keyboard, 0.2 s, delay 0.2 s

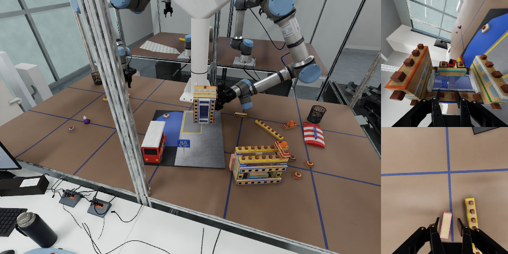R -523 763 1470, 0 100 0, -37 0 -93, 53. L 133 647 1002, -76 18 -63, 2 97 26, 45. Camera 842, 0 62 78, 100 0 0

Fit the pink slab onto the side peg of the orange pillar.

R> a3 f1 w2 e1 L> x40
